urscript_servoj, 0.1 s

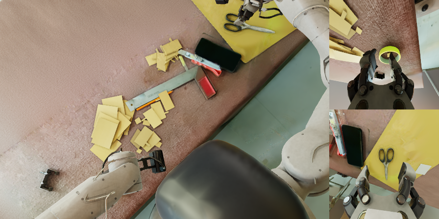R joints -22 -17 34 -69 -11 -40 76, 452 -526 107, 22 15 -96, 58 -82 0, 85. L joints -15 -57 27 -122 24 -24 -66, 279 113 56, 6 5 -100, -88 47 -3, 32. Camera 194 25 1173, 15 -12 -98, -64 -77 0
servoj([-0.3824, -0.3034, 0.5985, -1.2098, -0.1877, -0.7011, 1.3298]) # right
rq_move(74) # right
servoj([-0.2614, -1.0010, 0.4721, -2.1375, 0.4150, -0.4249, -1.1529]) # left
rq_move(187) # left

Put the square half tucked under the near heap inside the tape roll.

servoj([-0.2382, -1.1309, 0.4374, -2.0974, 0.5108, -0.5803, -1.1567]) # left
rq_move(186) # left
